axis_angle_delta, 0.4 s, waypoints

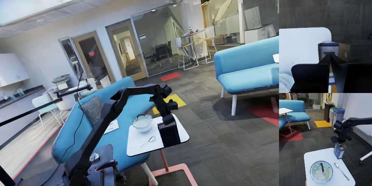R 490 220 144, 21 -5 -98, -22 -97 0, 0. Camera 256 -441 623, 16 93 -33, 92 -26 -29

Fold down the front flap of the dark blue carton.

position: -1.3 0.2 1.6; rotation: 0.41 0.30 -0.86 0.2
